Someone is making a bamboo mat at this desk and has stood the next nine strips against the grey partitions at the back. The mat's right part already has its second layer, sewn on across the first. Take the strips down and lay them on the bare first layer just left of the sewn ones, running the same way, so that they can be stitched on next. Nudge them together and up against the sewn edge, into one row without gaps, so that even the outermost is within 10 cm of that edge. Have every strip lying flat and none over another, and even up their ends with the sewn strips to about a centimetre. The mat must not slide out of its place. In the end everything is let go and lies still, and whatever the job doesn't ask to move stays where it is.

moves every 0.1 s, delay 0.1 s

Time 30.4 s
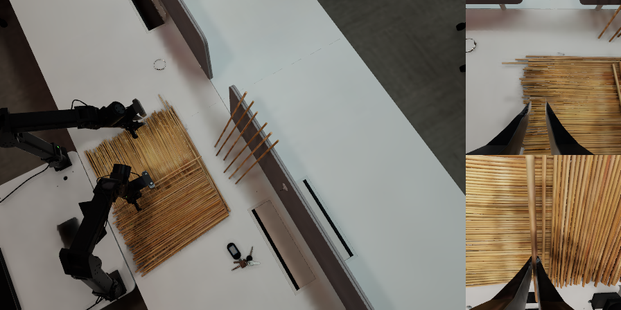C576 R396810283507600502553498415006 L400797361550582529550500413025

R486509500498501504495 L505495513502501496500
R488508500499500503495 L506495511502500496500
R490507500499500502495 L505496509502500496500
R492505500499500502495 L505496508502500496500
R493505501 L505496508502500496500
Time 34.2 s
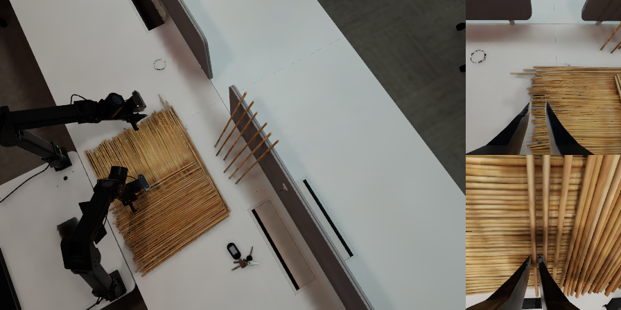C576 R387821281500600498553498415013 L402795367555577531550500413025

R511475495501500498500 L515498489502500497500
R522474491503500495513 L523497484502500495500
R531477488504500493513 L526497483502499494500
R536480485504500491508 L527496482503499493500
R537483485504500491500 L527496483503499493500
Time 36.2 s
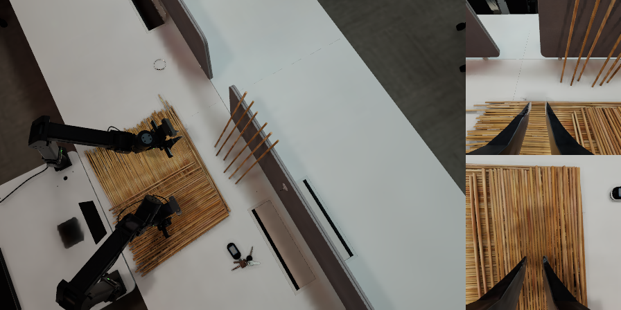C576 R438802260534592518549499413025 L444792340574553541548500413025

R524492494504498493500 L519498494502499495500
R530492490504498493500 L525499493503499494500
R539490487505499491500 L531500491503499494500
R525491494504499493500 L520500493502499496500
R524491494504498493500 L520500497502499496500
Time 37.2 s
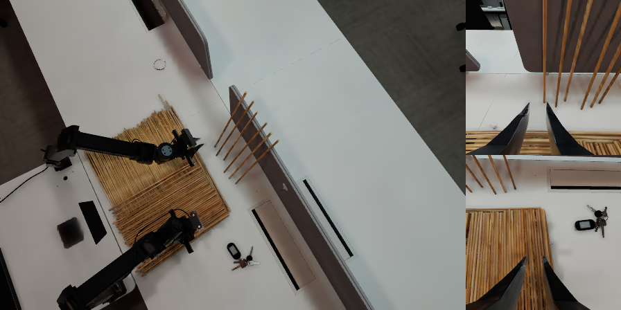C576 R460798251548584527549500413025 L464794336580541544549499413025

R520494495503499495500 L514503505502499497500
R517495496503499495500 L512503505502499497500
R514495498502499496500 L510501505502500497500
R512496499502499496500 L508500504
R510495499502499497500 L507500503
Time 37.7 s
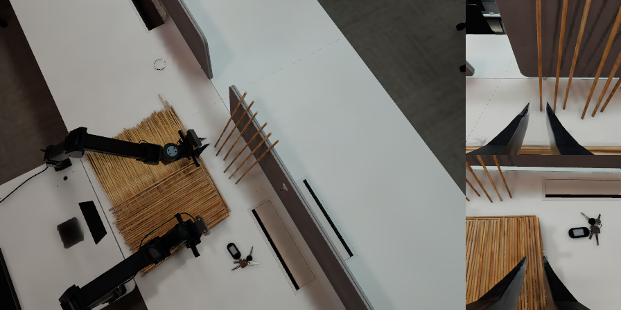C576 R467798248552581529549500413025 L470795337581537546549499413025

R511494500502499496500 L507500502
R510495499502499497500 L507502502501500499500
R511495499502499497500 L506504502
R508495500501499497500 L504503502
R505495502 L502500501
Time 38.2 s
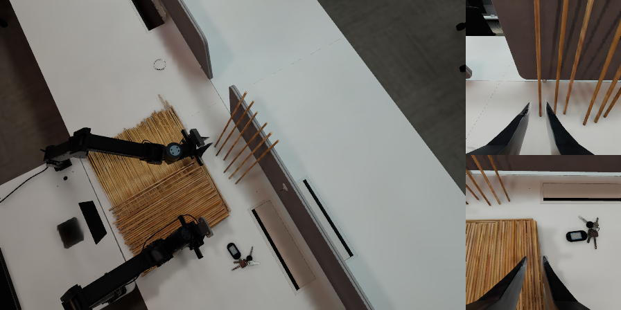C576 R470798247553580530549500413025 L472796337581536546549499413025

R504494502
R504494503
R504494503 L500501501
R504495502 L500501502
R502497502
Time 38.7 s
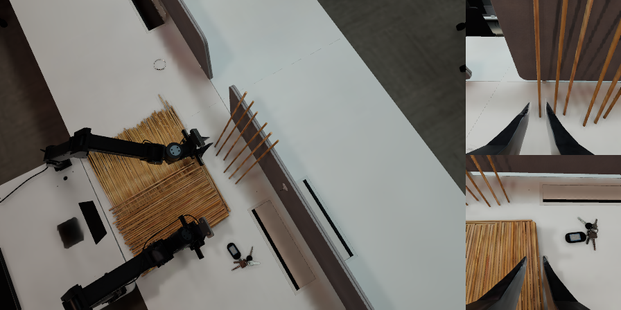C576 R471797247554579530549500413025 L472796337581536546549500413025

R501498501
hold
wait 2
L510505506
L520509511
L522513514500500500500
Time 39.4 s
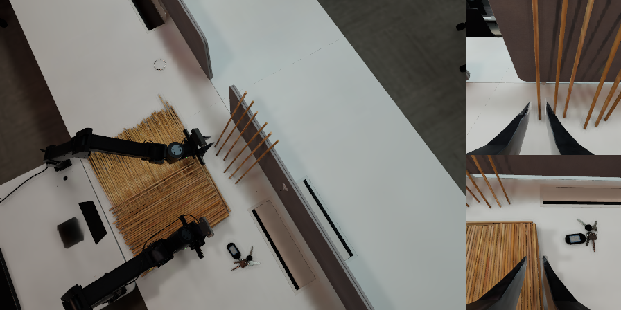C576 R471797247554578531550500413025 L476797339582534546549499413025

L519512513
L515508509
L511505506
L507504502
L504503501
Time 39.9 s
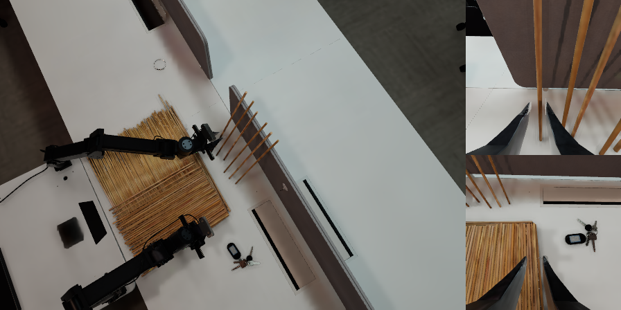C576 R471797247554578531550500413025 L483801345582534546550499413025

L502501501
hold
L500500500500500500475
L500500500500500500475
L500500500500500500488
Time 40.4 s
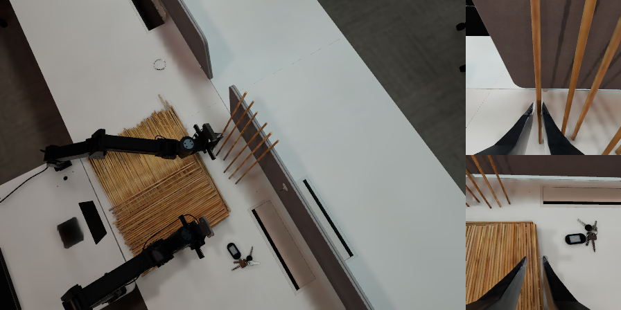C576 R471797247554578531550500413025 L484801345582535546550499413006

L500501500500500501495
L500501500500500501495
L500500500500500500495
L498497499
L496493498
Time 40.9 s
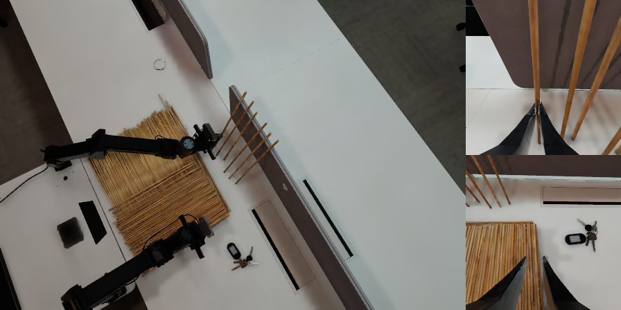C576 R471797247554578531550500413025 L484801345582535546550499413006

R502499505501500499500 L489485495
R503498510502500498500 L484478490
R505497515502500496500 L476475485499500501495
R506498516502501496500 L471476482497499502495
R506498517502502496500 L468480481496498503495
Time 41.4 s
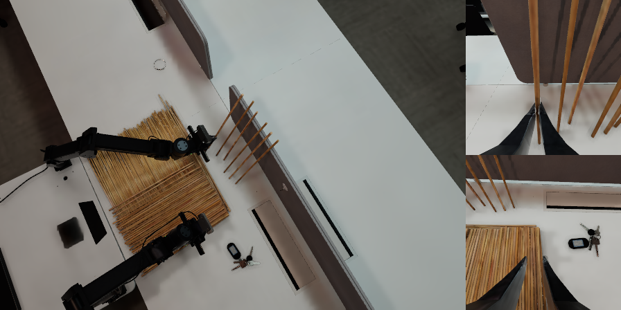C576 R472795253557575534551499414025 L474795339580540545549500413006

R505498510502502497500 L479488488497498502495
R506499510502502497500 L478493488496498505495
R507499512502502497500 L471497486495498509495
R507499517502501496500 L464495483493498511495
R505499511502501497500 L476494486495499506495
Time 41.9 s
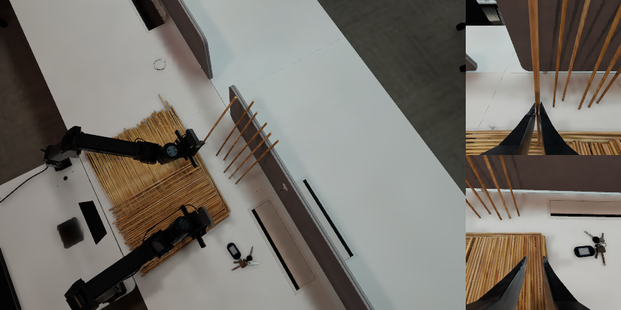C576 R473794260561570536551499414025 L462792331575551542549500413006

R506499510502502497500 L475499487495499507495
R507499512502502496500 L470503485494499510495
R508499517502502496500 L464501482493498512495
R506499511502501497500 L476499485495499507495
R506499510502501497500 L475502485495499507495
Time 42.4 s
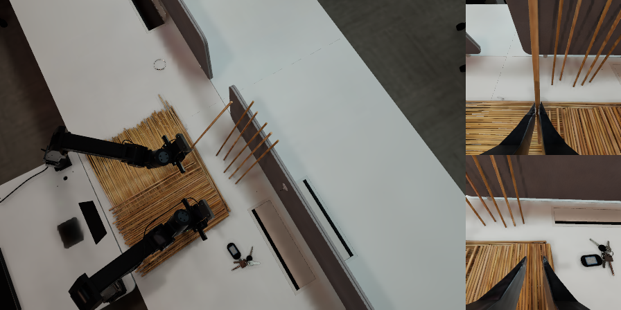C576 R475793266565566538551499414025 L451792325567563539550500413006

R508499512502502496500 L470505484494499509495
R509500516502502496500 L464503482493498511495
R506500511502502497500 L476501485495499508495
R507499510502501497500 L475504486495499508495
R509499512503501496500 L470506484494499510495
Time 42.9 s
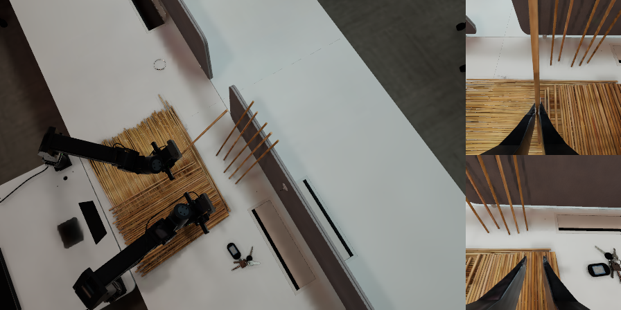C576 R478793271568562539551499414025 L439794318558575533550500414006

R510500515503501496500 L464506482493498511495
R507500510502502497500 L475504485495499508495
R507500510502502497500 L474506487495498508495
R509500512502502496500 L470507485494498510495
R511500515503501496500 L464507481494498512495
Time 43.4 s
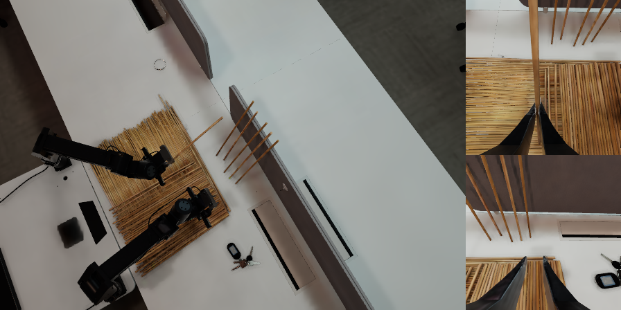C576 R481793277571557541551499414025 L427797311546585527552499414006

R508500510502501497500 L474505486496499508495
R509500509502501497500 L473507487496499508495
R510501512502501496500 L470508485495499509495
R511501515502501495500 L464510482494498512495
R508501510501501497500 L475506486495499508495
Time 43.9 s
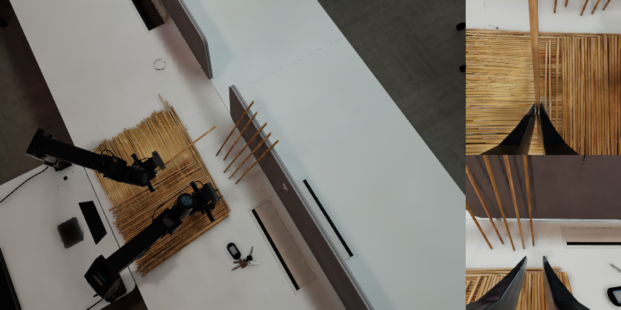C576 R484793283574551543551499414025 L414800302533592520552499414006

R509500509502501496500 L474507488495498508495
R512501510502501496500 L470509485495498510495
R514503513502501495500 L464512482494499512495
R509502508501501497500 L474509487496499509495
R509502508502501496500 L475509489496499508495
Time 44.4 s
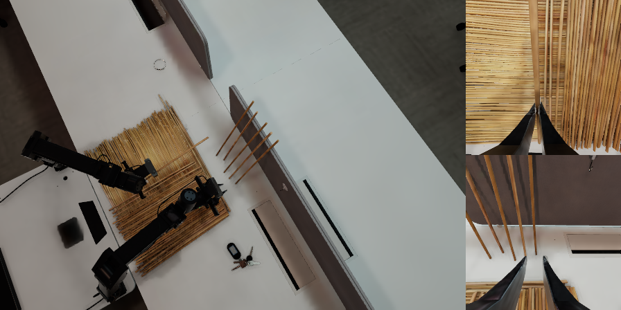C576 R488794289577546545551499414025 L403805295520597511552499415006

R513502509502501496500 L471512486496498509495
R514504511502501495500 L467514482495499511495
R510503507501501497500 L475509487496499508495
R509502505501501497500 L480509492497499506495
R509501504501501497500 L483510494498499506495
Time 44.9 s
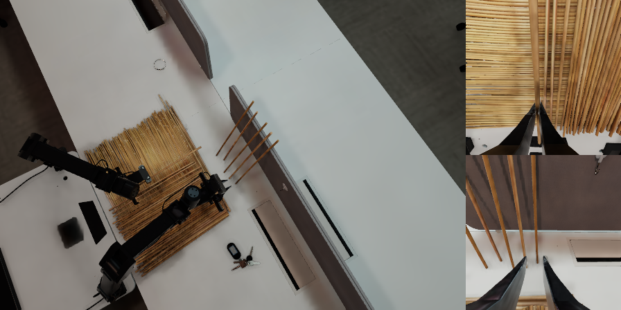C576 R493795293579541546551499414025 L392810289509599505553499415006

R509503503501501497500 L484510493498499505495
R508503502 L486509494498499505495
R507502501501501498500 L488508495499499504495
R506501501 L491506496499499503495
R506502501 L491506497499499503495
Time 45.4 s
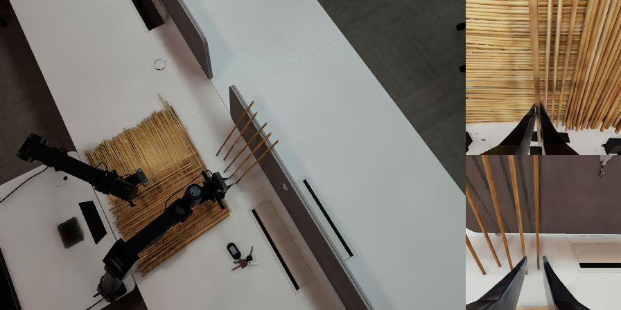C576 R495796295580538547551499414025 L388814286504600502553500415006

R506502500501501499500 L491505497499499503495
R506502500 L491505497500499503495
R506502501501501498500 L491505497500499503495
R504502500 L493504499
R503501499 L495502500
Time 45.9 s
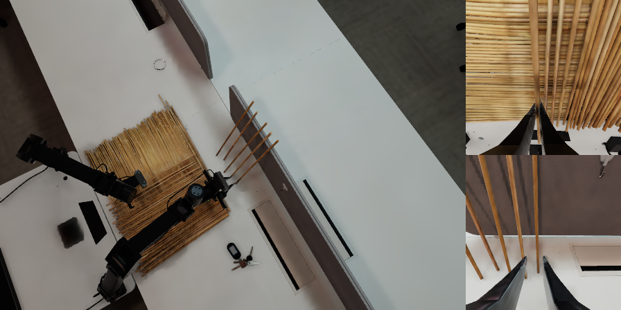C576 R497796295580536547551499414025 L385816285501600500554499416006

R502501499 L497501501
R502502498 L497501501
R502502498 L497501501
R502502498 L497501501
R501501499 L497501501
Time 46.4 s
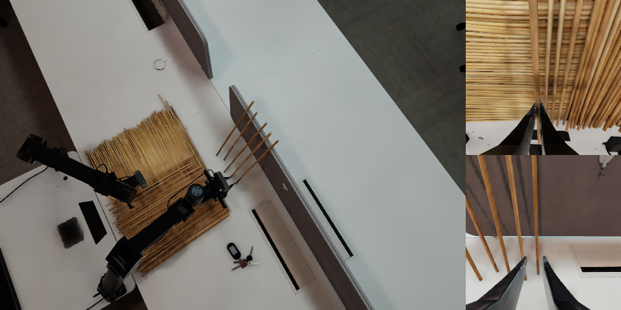C576 R497796295581536547550499414025 L385816285501600500554500416006

L497501501
L498501500
hold
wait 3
L499507500
L499514500
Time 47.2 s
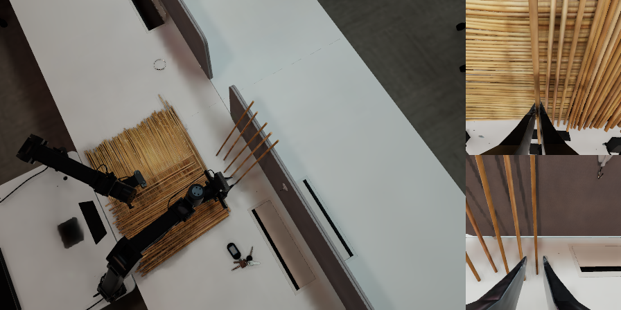C576 R497796295581536546550499413025 L384817285499600501554501416006

L500517499
L502515498
L503511498
L503508498
L503505499
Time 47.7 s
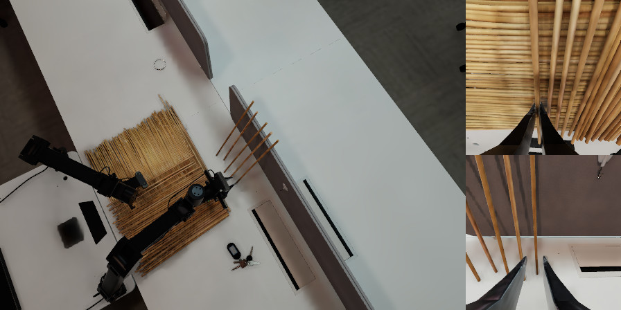C576 R497796295581536546550499413025 L383823285499600501554501416006

L502503499
L502502499
L502501499
L502501499500501499514
L502500500500501499507
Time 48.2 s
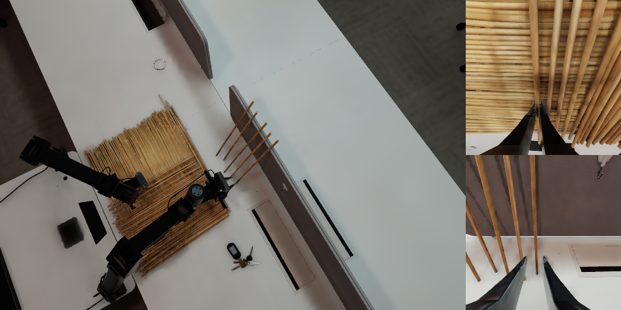C576 R497796295581536546550499413025 L384824284499600501554501416011

hold
hold
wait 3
L500495500
L500489500
L494484496
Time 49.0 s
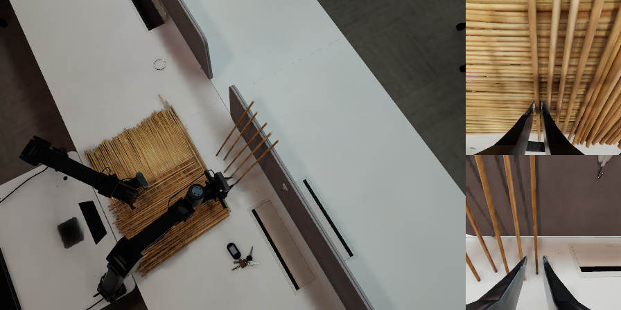C576 R497796295581536546550499413025 L384822284500600501554501416013

L488482491
L478486483500500501488
L472489478500499501488
L472493480
L473495480
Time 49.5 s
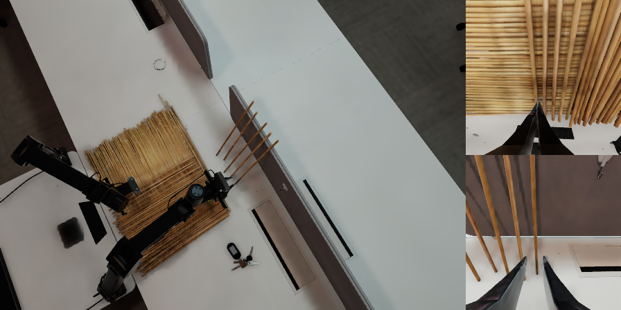C576 R497796295581536546550499413025 L375817277500600501552501414000

L473497481
L475497481
L484497488
L488500491
L488503491
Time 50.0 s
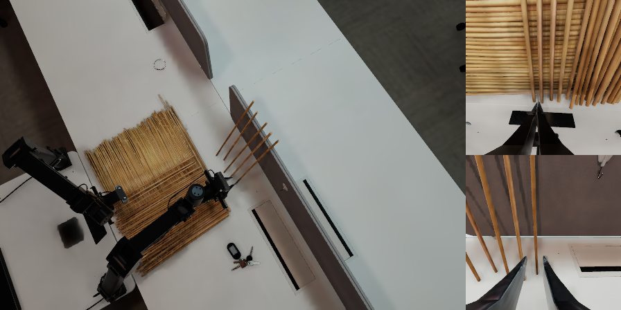C576 R497796295581536546550499413025 L366817270499600502553502415000

L489503490
L491502491
L493502494
L494502495
L494501494
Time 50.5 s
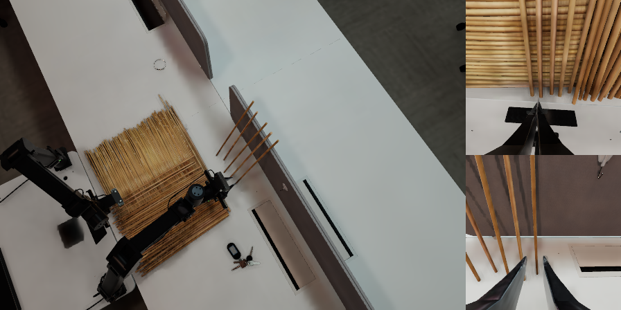C576 R497796295581536546550499413025 L361819266500600502553502415000

L494501494
L494501494
L496500497
L498500498
hold
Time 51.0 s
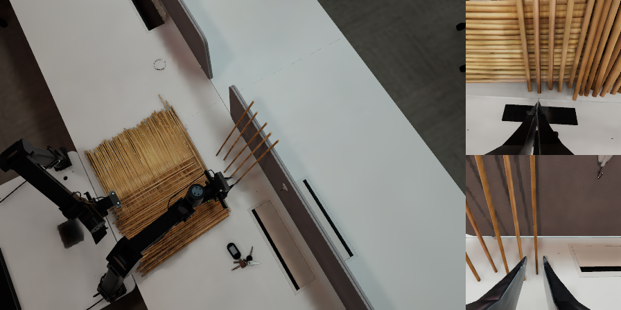C576 R497796295581536546550499413025 L359820265500600502553501415000

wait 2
L500504499
L500509498
L500512498
L500511498
L501506499
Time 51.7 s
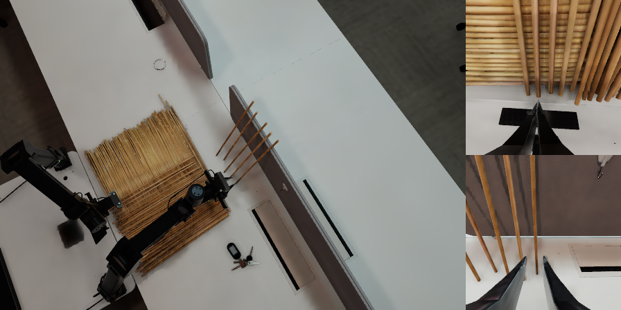C576 R497796295581536546550499413025 L360823264500600501553501415000

L502503500
L502502501
L504502502
L506501504
L507501504
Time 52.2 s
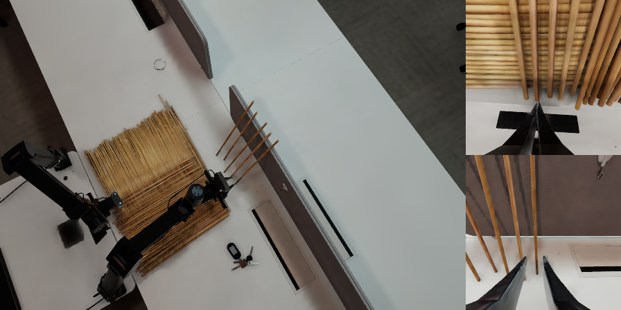C576 R497796295581536546550499413025 L361824265500600501554501416000

L507500503
L504500501
hold
hold
hold
